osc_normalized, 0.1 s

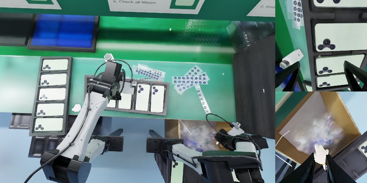R 54 -492 6, 1 -20 -98, -67 -73 15, 23. L 313 102 132, 30 -4 -95, -95 4 -30, 90. Camera 149 -7 780, 20 0 -98, 4 -100 0

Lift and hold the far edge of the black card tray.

[0.001, -0.001, 0.002, -0.002, -0.006, -0.005, 1.00, 0.011, -0.003, -0.054, 0.000, 0.000, 0.000, -0.84]
